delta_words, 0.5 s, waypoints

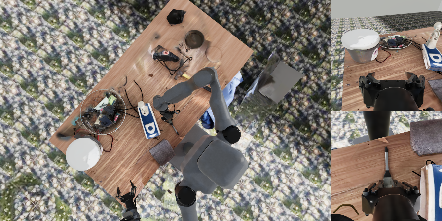R 36 1476 65, 23 91 -36, -84 0 -54, 23. L -274 1287 -348, -39 58 72, 87 -2 49, 88. Camera 1487, 0 99 10, 100 0 0

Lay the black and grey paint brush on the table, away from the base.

R left 3 up 39 away 6 tipaway 0 close 23
